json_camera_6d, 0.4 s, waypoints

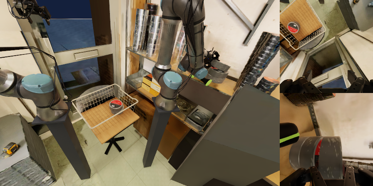R 609 -239 938, 85 22 47, 46 -76 -47, 55. L -616 -431 723, -20 42 89, -97 3 -23, 88. Camera 482, 10 -79 -61
{"right": {"position": [0.609, -0.239, 0.938], "rotation": [-0.255, -0.615, 0.747, 0.457, -0.757, -0.467], "gripper": 0.055}, "left": {"position": [-0.616, -0.431, 0.723], "rotation": [0.121, 0.907, -0.402, -0.973, 0.027, -0.231], "gripper": 0.088}}

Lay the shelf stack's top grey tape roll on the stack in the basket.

{"right": {"position": [0.592, -0.280, 0.898], "rotation": [-0.239, -0.616, 0.751, 0.460, -0.753, -0.471], "gripper": 0.011}, "left": {"position": [-0.616, -0.431, 0.723], "rotation": [0.121, 0.907, -0.402, -0.973, 0.027, -0.231], "gripper": 0.088}}
